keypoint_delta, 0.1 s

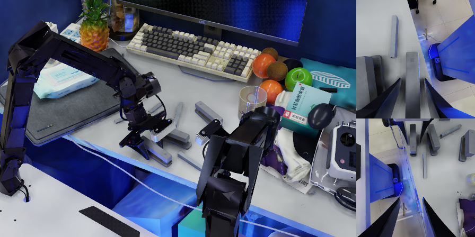R 89 924 802, -44 82 37, 66 1 75, 39. L -69 1009 939, 39 85 -35, -66 0 -75, 48. Camera 1024, 0 69 73, 100 0 0

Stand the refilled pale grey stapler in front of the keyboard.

R500500500497500497503500503 L499504500520499522479500476
